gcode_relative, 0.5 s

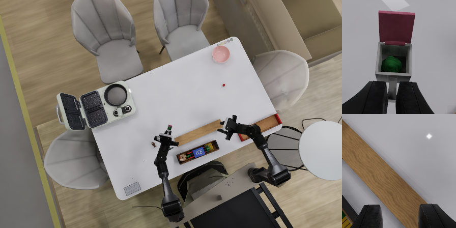R 374 -183 207, 41 48 -77, 72 -69 -5, 26. L 479 127 155, 61 -53 -59, -65 -76 0, 5. Camera 401 135 1497, 13 -5 -99, -42 -91 -1

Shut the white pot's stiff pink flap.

T1 G91 G1 X8.0 Y11.7 Z3.2 A0.7 B-1.1 C2.3 S25.8
T2 G91 G1 X-3.2 Y-6.1 Z2.2 A0.2 B-0.6 C-2.3 S0.0
